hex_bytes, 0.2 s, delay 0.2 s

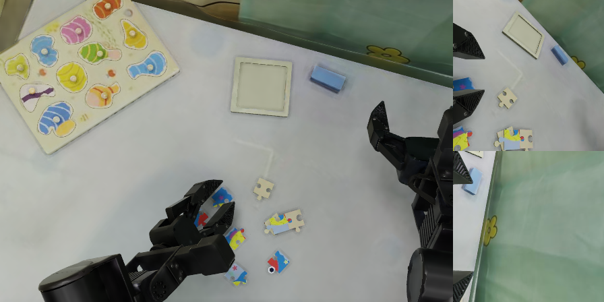R 300 876 245, 7 59 80, 100 0 -9, 103. L -11 978 108, 46 64 62, 47 41 -78, 40. Camera 1033, 0 98 19, 100 0 0

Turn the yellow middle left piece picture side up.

80080080080080080000089C8D28B08957EC6D29DD
